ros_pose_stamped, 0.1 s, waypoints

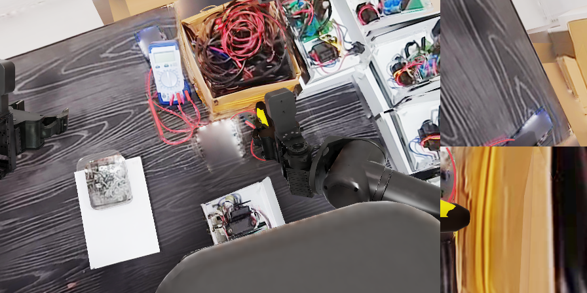R 399 -139 41, 66 3 -75, 6 -100 1, 23. L 486 285 183, 55 -26 -79, -42 -91 0, 81. Camera 158 30 939, 23 -6 -97, -25 -97 0
right_pose: {position: {x: 0.3989, y: -0.1395, z: 0.0412}, orientation: {x: -0.935, y: -0.027, z: -0.352, w: 0.006}}
right_gripper: {position: 0.0234}
left_pose: {position: {x: 0.4864, y: 0.2852, z: 0.1835}, orientation: {x: 0.925, y: -0.205, z: 0.313, w: 0.069}}
left_gripper: {position: 0.0806}

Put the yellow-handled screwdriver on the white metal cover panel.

right_pose: {position: {x: 0.3980, y: -0.1395, z: 0.0515}, orientation: {x: -0.935, y: -0.028, z: -0.353, w: 0.007}}
right_gripper: {position: 0.0079}
left_pose: {position: {x: 0.4877, y: 0.2856, z: 0.1846}, orientation: {x: 0.925, y: -0.204, z: 0.314, w: 0.068}}
left_gripper: {position: 0.0802}
